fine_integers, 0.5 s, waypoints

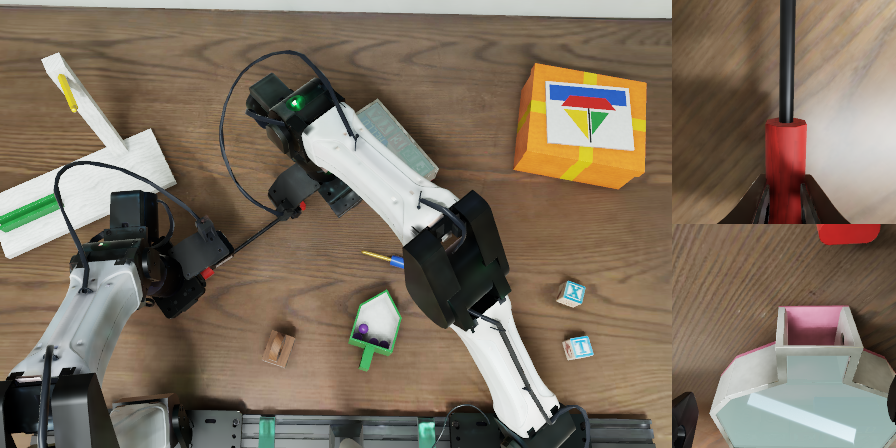R 380 17 80, 13 -23 -96, 80 60 -3, 90. L 225 241 36, 16 -17 -97, -77 -63 -2, 16. Camera 27 30 892, 33 -1 -95, 1 -100 2
38024,1703,8033,12946,26060,-2181,8983,22541,24097,3581,27429,-13038,3408,1634

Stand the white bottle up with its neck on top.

39375,2250,6907,12962,25992,-1845,9036,20630,26344,1504,26901,-13280,3343,0
